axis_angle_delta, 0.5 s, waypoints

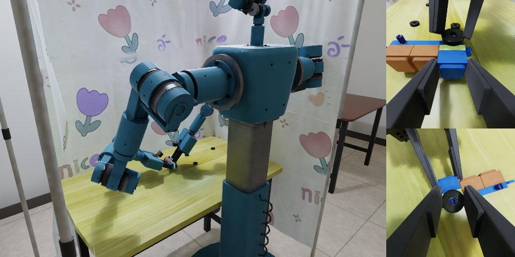R 435 41 63, 24 50 -83, 90 -43 1, 24. L 442 83 35, -12 -86 -50, -99 14 0, 30. Camera -600 785 689, 72 -60 -34, -64 -77 0

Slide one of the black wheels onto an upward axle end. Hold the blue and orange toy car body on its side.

right position: 0.0 0.0 -0.5; gripper: 3.7
left position: 0.0 0.0 0.0; gripper: 2.5
